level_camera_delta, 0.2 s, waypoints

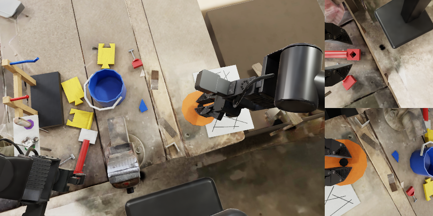R 117 800 212, -41 91 11, 25 -1 97, 19. L -270 835 4, 1 100 3, -98 1 21, 43. Camera 890, 0 97 25, 100 0 0

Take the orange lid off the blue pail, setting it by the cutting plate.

R526505492500501500481 L500500500500500500499
